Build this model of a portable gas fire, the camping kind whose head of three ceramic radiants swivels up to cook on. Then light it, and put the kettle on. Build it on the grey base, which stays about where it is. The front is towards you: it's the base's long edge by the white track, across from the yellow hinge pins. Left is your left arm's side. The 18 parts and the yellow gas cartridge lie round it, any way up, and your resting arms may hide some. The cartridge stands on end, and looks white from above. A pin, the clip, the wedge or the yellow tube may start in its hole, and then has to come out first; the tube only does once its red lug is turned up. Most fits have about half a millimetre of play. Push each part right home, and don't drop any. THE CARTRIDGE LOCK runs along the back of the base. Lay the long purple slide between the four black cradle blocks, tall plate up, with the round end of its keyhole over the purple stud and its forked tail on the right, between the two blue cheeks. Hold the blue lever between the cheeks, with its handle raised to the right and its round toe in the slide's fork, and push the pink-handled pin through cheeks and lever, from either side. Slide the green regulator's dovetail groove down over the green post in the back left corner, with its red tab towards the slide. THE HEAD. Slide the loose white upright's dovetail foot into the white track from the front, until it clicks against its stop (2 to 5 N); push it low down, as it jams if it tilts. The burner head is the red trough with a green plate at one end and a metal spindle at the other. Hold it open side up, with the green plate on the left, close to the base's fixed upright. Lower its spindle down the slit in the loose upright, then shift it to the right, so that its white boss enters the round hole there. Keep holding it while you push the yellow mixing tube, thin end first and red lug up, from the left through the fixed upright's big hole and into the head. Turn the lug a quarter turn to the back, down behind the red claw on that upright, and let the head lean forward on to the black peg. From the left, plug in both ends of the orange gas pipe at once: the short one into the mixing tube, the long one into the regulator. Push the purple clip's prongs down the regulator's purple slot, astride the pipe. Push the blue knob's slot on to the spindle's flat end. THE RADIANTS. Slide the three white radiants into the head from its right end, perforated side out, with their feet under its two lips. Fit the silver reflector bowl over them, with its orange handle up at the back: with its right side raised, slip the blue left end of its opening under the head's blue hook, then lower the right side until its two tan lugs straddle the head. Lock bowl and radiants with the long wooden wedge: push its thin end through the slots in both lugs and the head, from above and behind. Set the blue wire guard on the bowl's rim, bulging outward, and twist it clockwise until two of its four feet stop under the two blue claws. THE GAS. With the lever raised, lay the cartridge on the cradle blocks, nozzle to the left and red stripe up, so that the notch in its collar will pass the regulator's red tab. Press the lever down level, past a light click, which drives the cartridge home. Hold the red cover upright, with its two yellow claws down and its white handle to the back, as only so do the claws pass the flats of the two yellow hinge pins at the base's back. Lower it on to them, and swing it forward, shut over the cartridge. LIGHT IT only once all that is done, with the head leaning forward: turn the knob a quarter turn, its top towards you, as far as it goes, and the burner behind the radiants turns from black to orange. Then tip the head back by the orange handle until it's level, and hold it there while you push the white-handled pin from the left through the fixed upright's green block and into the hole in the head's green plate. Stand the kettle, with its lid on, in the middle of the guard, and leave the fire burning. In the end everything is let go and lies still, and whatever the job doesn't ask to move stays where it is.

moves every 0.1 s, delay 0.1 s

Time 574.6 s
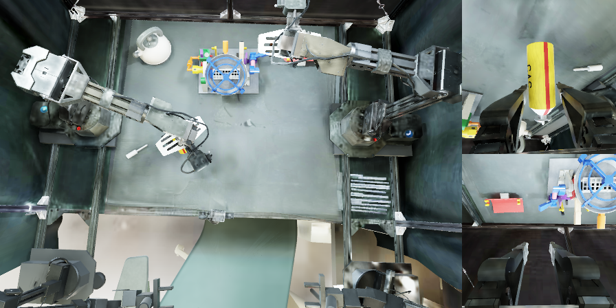C580 R535686360499585553400498500029 L458731307475596512422488439039

L523475517487485491490
L523474519487485491490
L523473520488485490490
L523472521488486489490
L523470523488486488490
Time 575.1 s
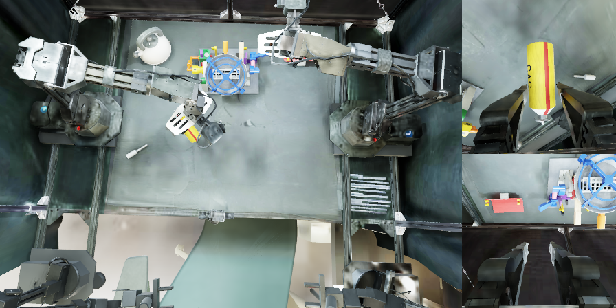C580 R535686360499585553400498500029 L465725315481598491437481425039

L523469525489486488490
L523467527489486487490
L522464530489485486490
L521462534489484485490
L519462537491484484490
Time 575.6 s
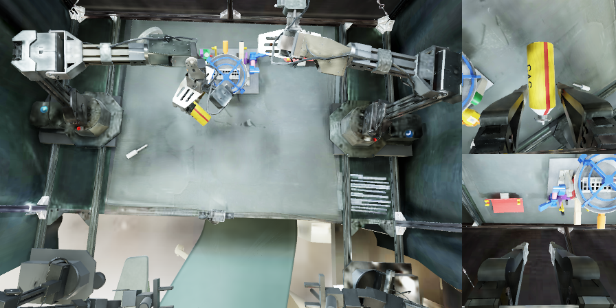C580 R535686360499585553400498500029 L472717327495596473453474416039

L518463537492485484490
L516467531494488486490
L514468532496489486490
L513467535497488486490
L512467537497488486490
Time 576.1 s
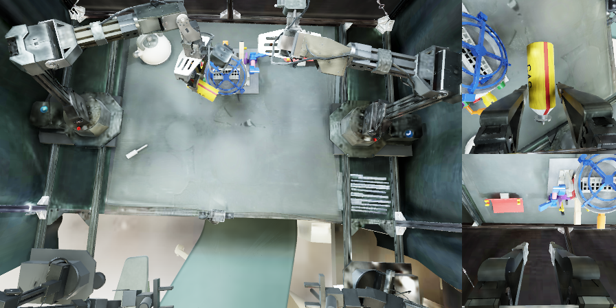C580 R535686360499585553400498500029 L477708341513592463467469411039

L511469540498487486490
L510471541499487487490
L509472543500486487490
L508475544501486488490
L507479545501486489490
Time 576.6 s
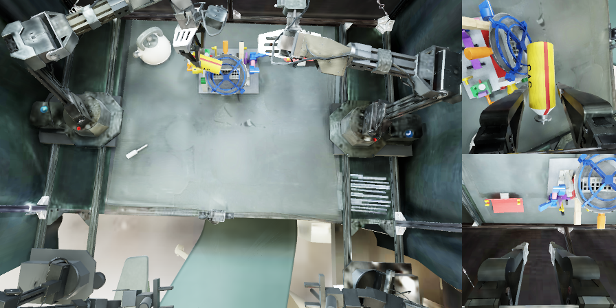C580 R535686360499585553400498500029 L479702358531588464482468407039

L506480546501486490490
L506489546501486492490
L508496545500486493490
L509498542501487494490
L511506537500489496490
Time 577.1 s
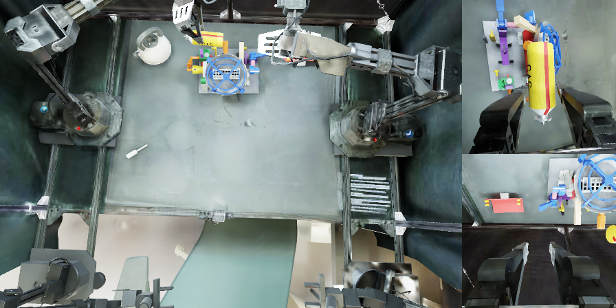C580 R535686360499585553400498500029 L480701376543586471499468405039

L514514532499491497490
L515516527499492497490
L518518520498493497490
L520520516497494497490
L520517512497496497490
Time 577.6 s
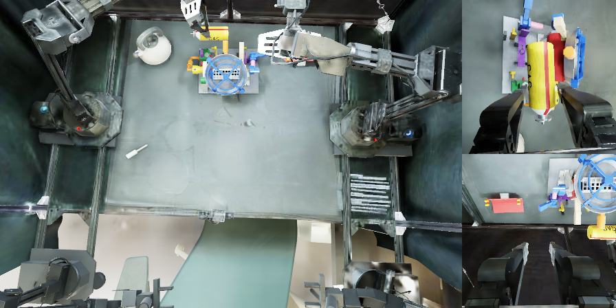C580 R535686360499585553400498500029 L484713386544585472511464407039

L524515509496497495490
L528516507494498494490
L529515504493501491490
L528512501492504489490
L521501503496502491490
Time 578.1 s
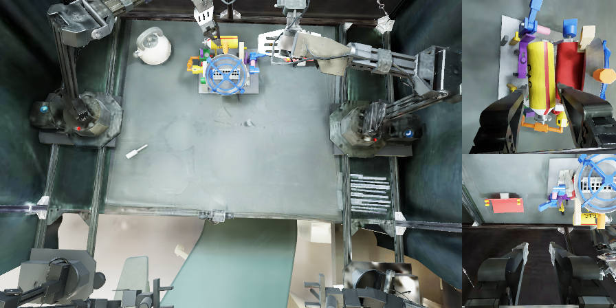C580 R535686360499585553400498500029 L492727386545581462512453413039

L515500503497502492490
L512499503498503492490
L511501502497503492490
L509497504498502493490
L508495505500501493490
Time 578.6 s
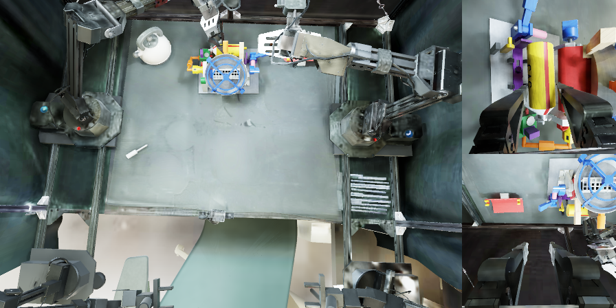C580 R535686360499585553400498500029 L496734384547575453505445417039

L507493506501501494490
L506494505501500494490
L506495505501500495490
L506494505501500495490
L505496505501500496490
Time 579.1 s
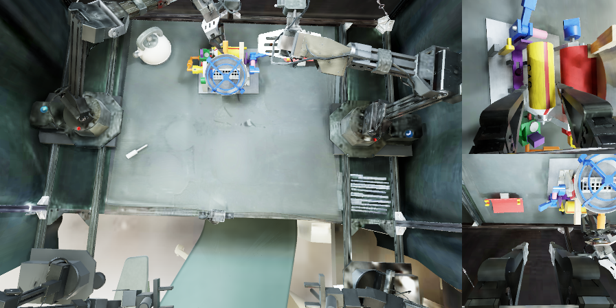C580 R535686360499585553400498500029 L497737383547573450502443418039

L505494505501500495490
L505492505501499495490
L505489506502499495490
L504489506502499496490
L503489506501499496490
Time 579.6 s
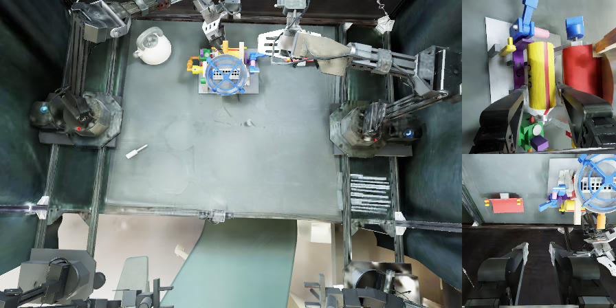C580 R535686360499585553400498500029 L497739383547572450501443418039

L503489505501499496490
L503490505501499497490
L503492503
L502492502
L503493501
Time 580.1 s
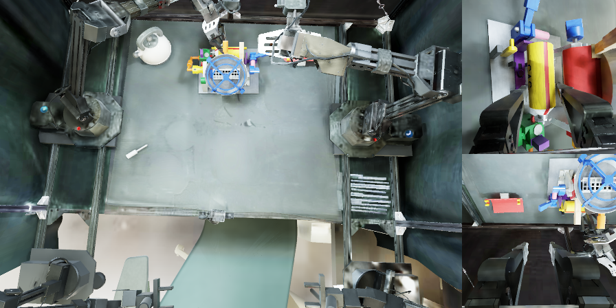C580 R535686360499585553400498500029 L498738384549571450500442418039

L503493502
L502494501
L501495500
L500497500
hold
hold
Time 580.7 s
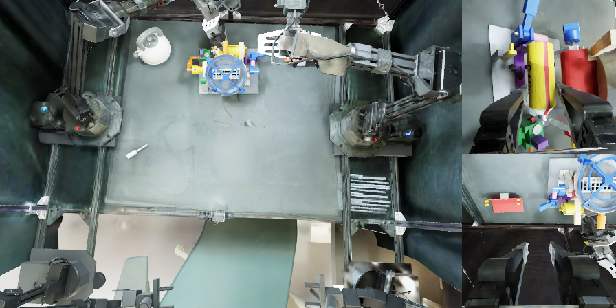C580 R535686360499585553400498500029 L498737385550571451500443418039

hold
L500502500501500500490
L500503499502499501490
L499505499503499501490
L499509497503499502490
L498511496503499503490
L498512495503500503490
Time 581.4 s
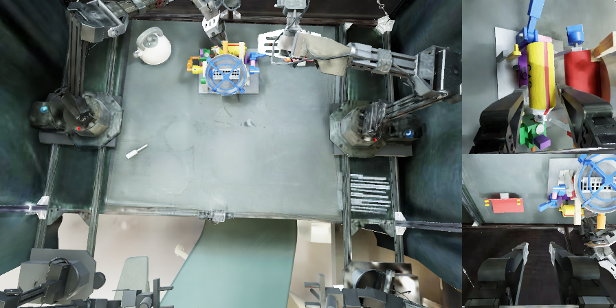C580 R535686360499585553400498500029 L498737386551573455501447415039

L498510495
L499508494
L498507496
L498507495
L498506495
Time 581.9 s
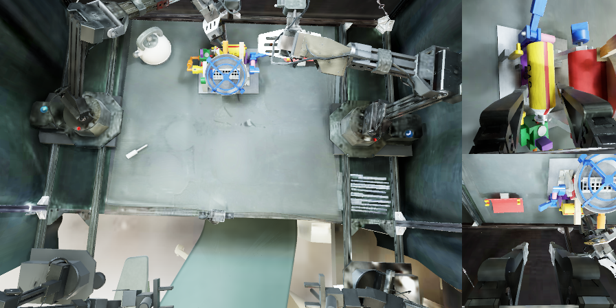C580 R535686360499585553400498500029 L498738386551575457502449414039

L498506495
L498505496
L499504497
L499503499
hold
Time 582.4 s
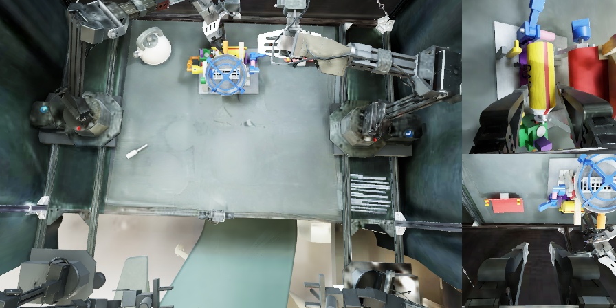C580 R535686360499585553400498500029 L498739385549575456502449414039

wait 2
L500501500
L500502500501500499490
L500504500
L501505499502500500490
L502504499
L501505499502500500490
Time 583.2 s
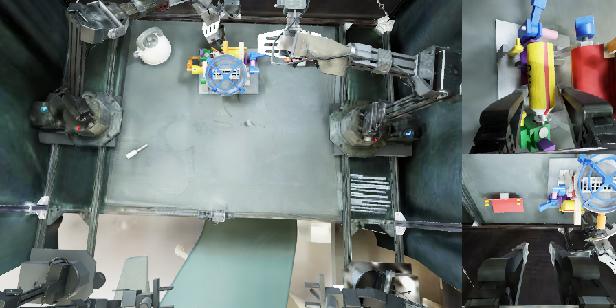C580 R535686360499585553400498500029 L498741385550576457502450414039

L503503499
L503503500
L504502499501500499490
L504503500
L504505499503500500490
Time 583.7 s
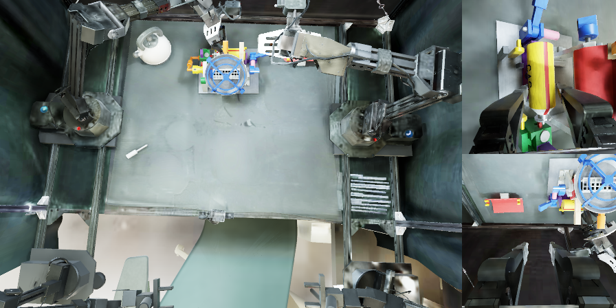C580 R535686360499585553400498500029 L499742385550576459502452412039

L503507499504500501490
L502508499505500501490
L501508499506500500490
L500508499506501500490
L501506500506500500490
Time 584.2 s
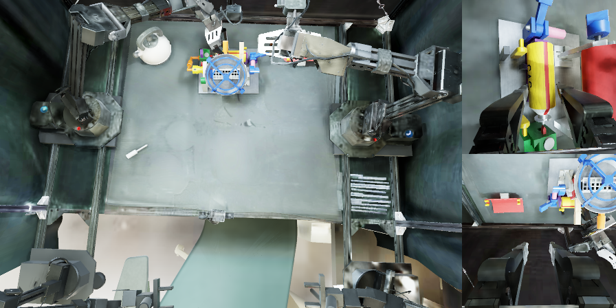C580 R535686360499585553400498500029 L499746385550579464502457410039

L501505500505500500490
L501505500505500499490
L500504501504500499490
L500504501504500500490
L500504500
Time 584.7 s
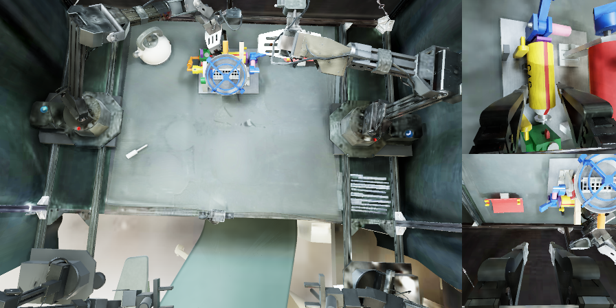C580 R535686360499585553400498500029 L499748385550581469502463407039

L500503500
L500503499
L500504500
L500503500
L500500500
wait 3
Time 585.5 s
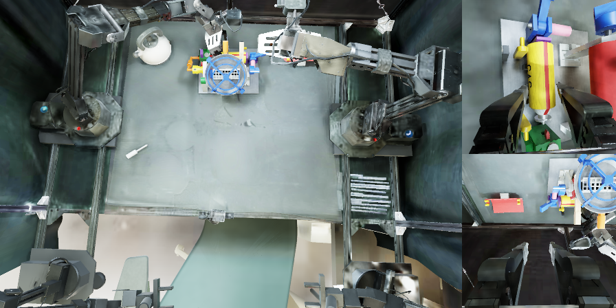C580 R535686360499585553400498500029 L500748385550581471502465406039

L500500500500500500516
L500501500499500500516
L500500500499500500514
hold
hold
hold
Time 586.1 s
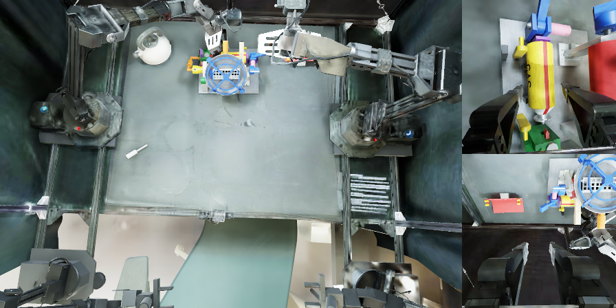C580 R535686360499585553400498500029 L499748384550581470502465406053

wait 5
R500501501500501500500 L499498501
R500501501499503500500 L497496503
R500501502498508501500 L494490505501500499500
R499502503498513502500 L491485508501500498500
R498503505497517503500 L490478512501499493500
R498504508496519504500 L490473514500499490500
R498506511496520504512 L492475515499499486500
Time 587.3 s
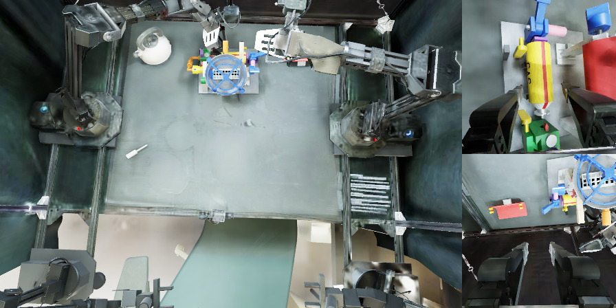C580 R535687359504586551401497512029 L498745385552580469500464407053

R498508512496520503512 L494476515498499483500
R497509513496520503507 L496480512498499483500
R496510514496520504500 L496482511498499484500
R495512516496520504500 L497486506498499489500
R495514517496520504500 L497489504498499492500
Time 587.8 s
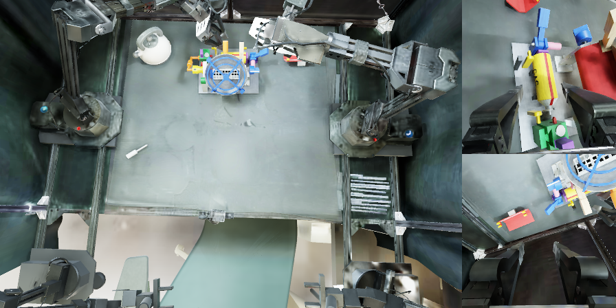C580 R534692364514589543410493544040 L497737392569564468491463407053

R495515517496520503500 L497493501499499496500
R496516518496520503500 L497494500
R495517518496520504500 L496496500
R496518518496520504500 L496496500
R496519519496520504500 L496496500
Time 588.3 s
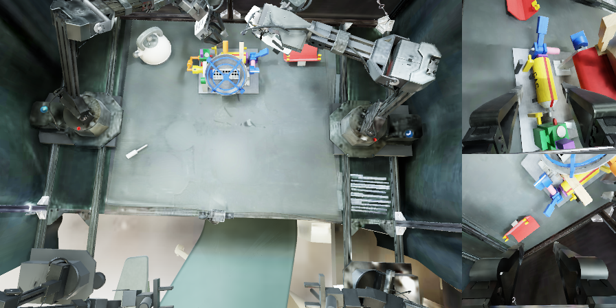C580 R532700371521592533427492568040 L498736392572561467490462408053

R495521518496520504500 L496496500
R495522518496520504500 L498496500
R495522518496520504500 L498499501
R496523517496520504500
R496523516496520504500
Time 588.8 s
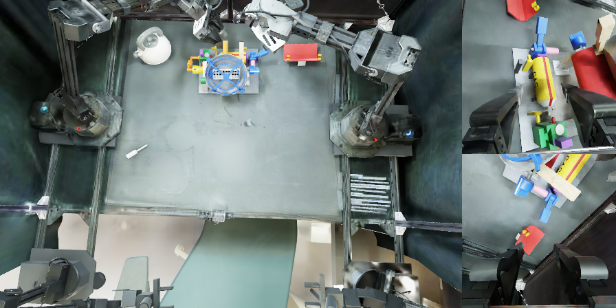C580 R529710378525595521451494587040 L497735392573560468490462408053

R497523514497520505500
R497523513497520505500
R499514509498513503500
R500514507497512503500
R499513506497513503500
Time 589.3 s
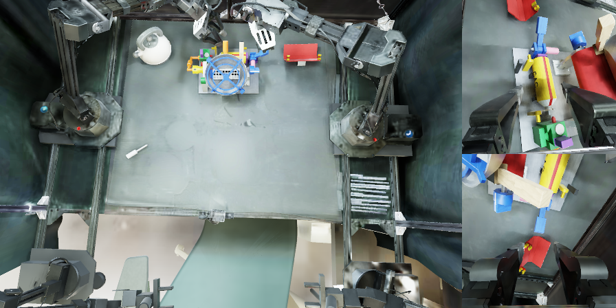C580 R528720382524596511475496597040 L497735392573560468490462408053

R500514506497513503500
R500508505499508502500
R500506504499507502500
R501506503499507502500
R502508503498508502500
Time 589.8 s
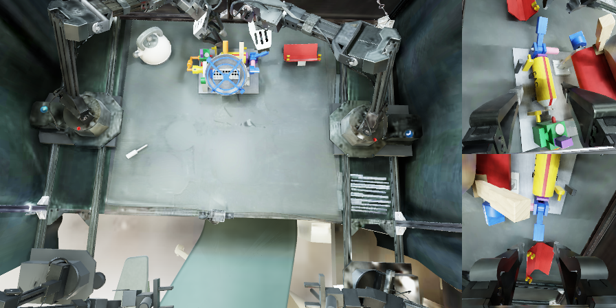C580 R528726384523597505488497599040 L497735392573560468490462408053

R503507502498508502500
R504508502498507501500
R504508501498507501500
R504507501498507501500
R504505501499505500500
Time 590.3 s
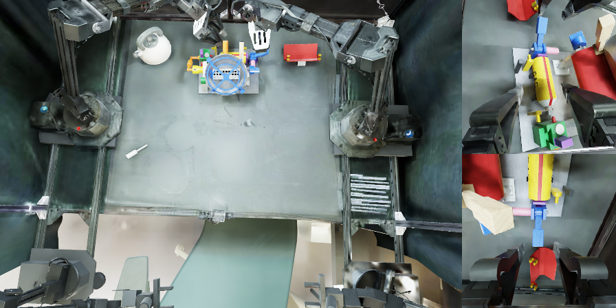C580 R527729384521598502496498600040 L497735392573560468490462408053

R505503501499503500500
R504501500
R504500500
R504499500
R504499500
R503499500
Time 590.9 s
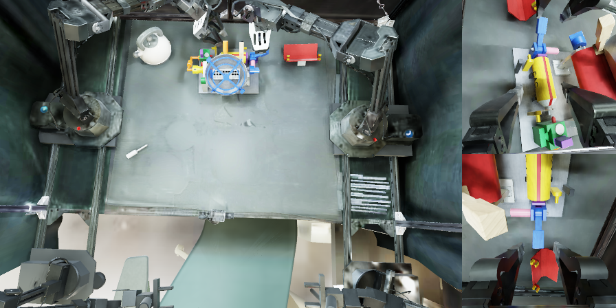C580 R527730384521598501498499600040 L497735392573560468490462408053

R502498500
R501498500
R501497500
R500497500
R500497500
R499497500
R500498500
hold
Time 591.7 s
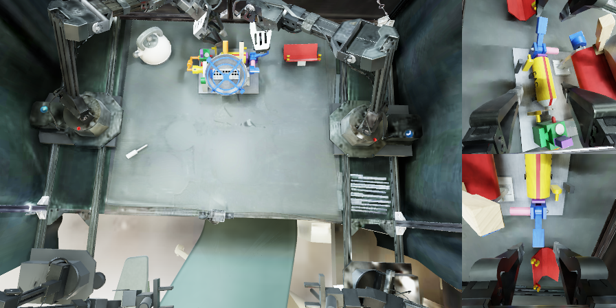C580 R528730384521598500500500600040 L497735392573560468490462408053

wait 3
R500502500
R500504500
R501509500500500499500
R502514500
R502517501
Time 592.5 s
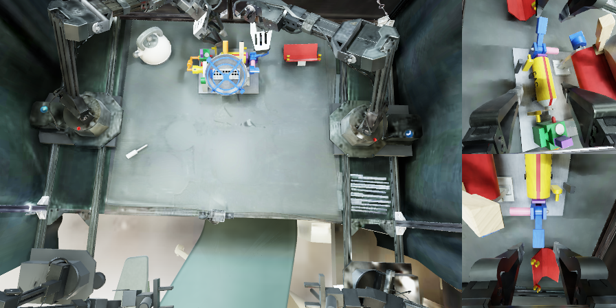C580 R528731384520598501500499600040 L497735392573560468490462408053

R502517501
R503517501
R503517501
R504517501499500498493
R504517500498500498493
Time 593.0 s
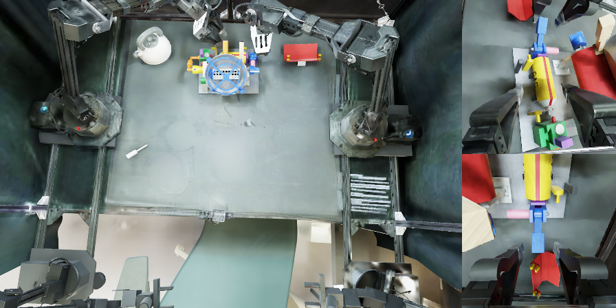C580 R529734384519598501500499600040 L497735392573560468490462408053

R503517500
R503515500
R502513500
R502511499
R502511499
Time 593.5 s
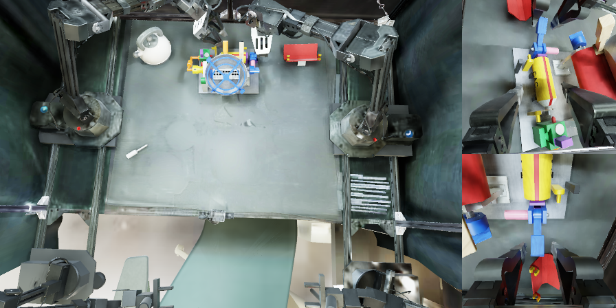C580 R529737385520598501500499600033 L497735392573560468490462408053

R502510499
R502509500
R501507500
R501504500
R500502500
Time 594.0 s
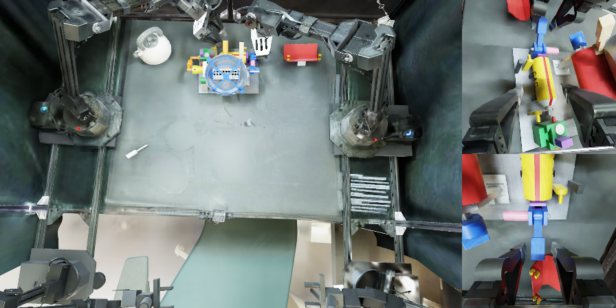C580 R530739385521598500500500600033 L497735392573560468490462408053

hold
hold
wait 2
R500500500501500499467
R500500500500500500467
R500499500500500500481
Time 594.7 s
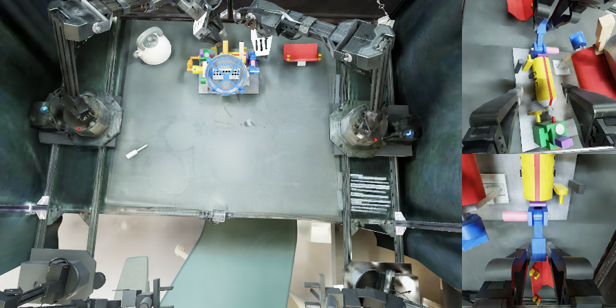C580 R530740385521598500500500600019 L497735392573560468490462408053

R500499499500500500482
R500499499500500500482
R500499500500500500482
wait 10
R500500500500500502490
R501501500500500503490
R501502500500500508490
R502504501500501511490
R503504500500501515490
R504506500500500516490
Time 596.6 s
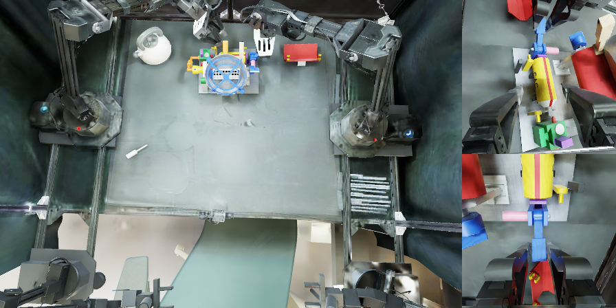C580 R530740385515599500500500600019 L497735392573560468490462408053

R503506501500500518490
R502506501500501518490
R502507500500501518490
R502507500500501518490
R502507500499501517490
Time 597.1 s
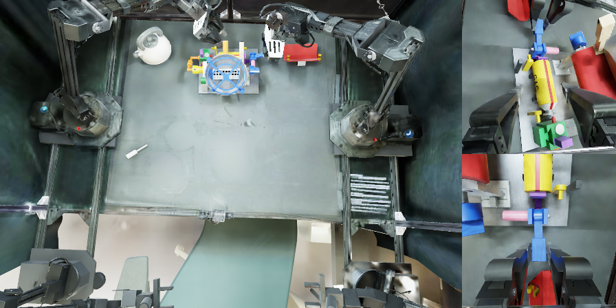C580 R532743385490599500500500600019 L497735392573560468490462408053

R501507500499501517490
R501507501500501517490
R501507500500501518490
R500508500500502518490
R500508500499502517490
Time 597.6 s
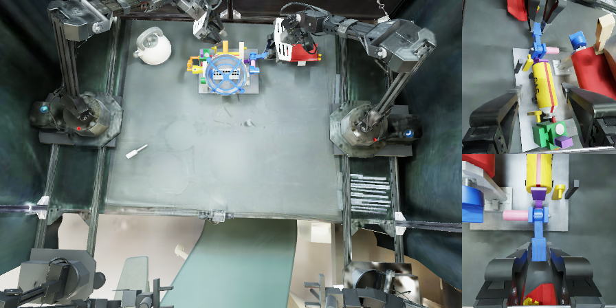C580 R533746385462592499498500600019 L497735392573560468490462408053

R500507500499502516490
R500507500499503514490
R499507500499503510490
R499506500499503507490
R500505501498503504490
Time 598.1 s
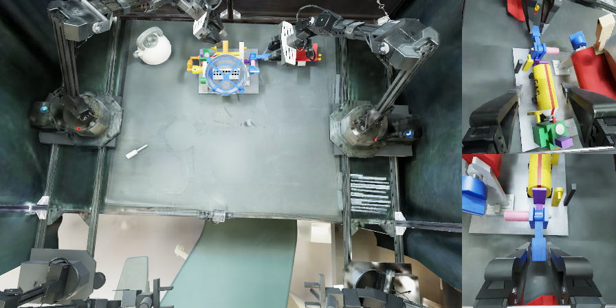C580 R532748385443582499497499600019 L497735392573560468490462408053

R500504500498503502490
R499504500
R499504500
R499504501
R500504500
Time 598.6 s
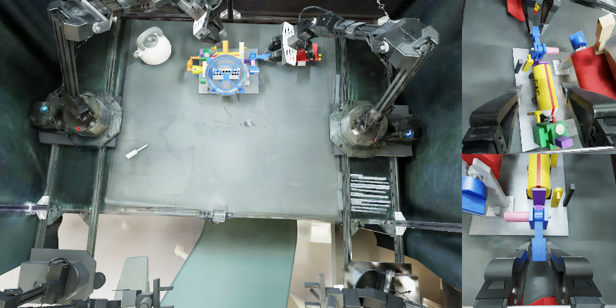C580 R532748384441581499499500600019 L497735392573560468490462408053

R500504500
R500503500
R500503500
R500503500
R500502500
hold
R500501500
hold
R500500500
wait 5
R499500500500499500515
R499500500501499500515
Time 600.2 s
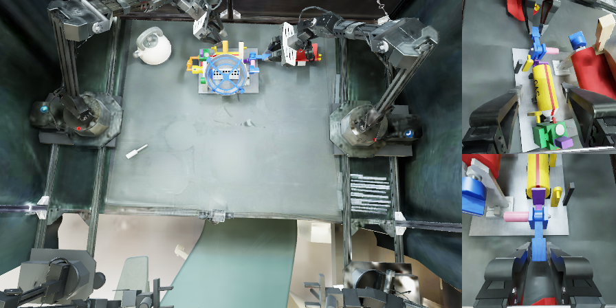C580 R532748385441580499500501600020 L497735392573560468490462408053

R500500500500499500513
hold
hold
hold
hold
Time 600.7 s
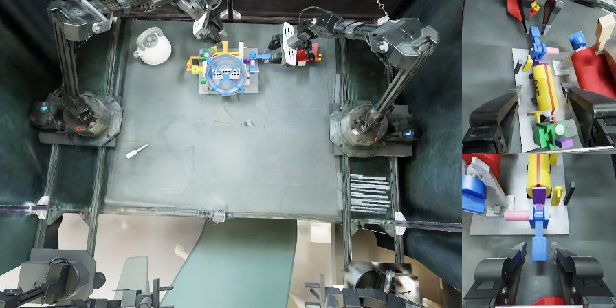C580 R532748384441581499499501600033 L497735392573560468490462408053

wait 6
R502498500
R504494500
R508488501502499500500
R511482502503499500500
R512480502506495499500
R512482500507492497500
R510486499510488496500 L499496500
